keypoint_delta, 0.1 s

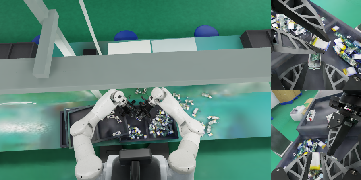R 22 1173 244, -61 56 -55, -45 32 83, 17. L -3 1200 272, 51 76 -39, -60 0 -80, 22. Camera 1315, 0 93 37, 100 0 0

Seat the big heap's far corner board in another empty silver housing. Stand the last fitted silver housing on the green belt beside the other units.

R499504504489499512503489487 L500500500511500513490500486
